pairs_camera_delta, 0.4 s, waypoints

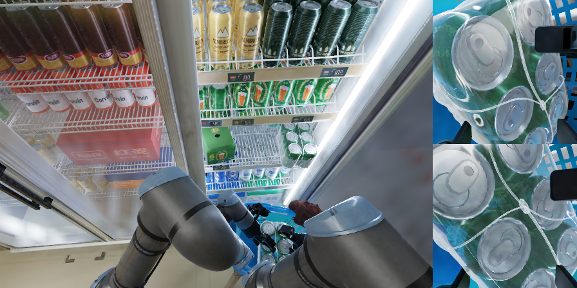R 300 413 982, -36 25 90, -65 -76 -5, 88. L 213 441 958, 56 77 32, 54 -5 -84, 88. Camera 890, 0 -60 -80

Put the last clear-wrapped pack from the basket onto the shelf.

R: position x=-27 y=-20 z=-20 rotation rx=-1.8 ry=-2.3 rz=+1.4 grip=-1 | L: position x=-7 y=-25 z=-26 rotation rx=-1.9 ry=-0.8 rz=-4.2
